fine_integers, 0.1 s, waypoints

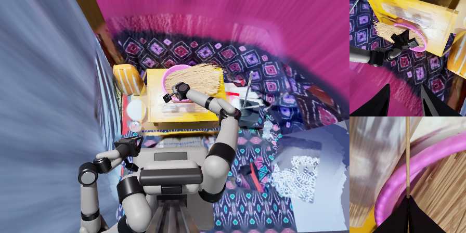R 499 -62 52, 6 -12 -99, 88 48 0, 0. L 171 148 333, 64 -46 -62, 12 85 -50, 36. Camera -5 -4 1196, 31 -1 -95, -1 -100 1
49917,-6153,5188,15460,26004,-1020,19,17133,14769,33273,-887,23295,-6928,3603

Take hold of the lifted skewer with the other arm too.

49915,-6289,5131,15474,26032,-1081,108,17128,14755,33275,-976,23307,-6841,3632
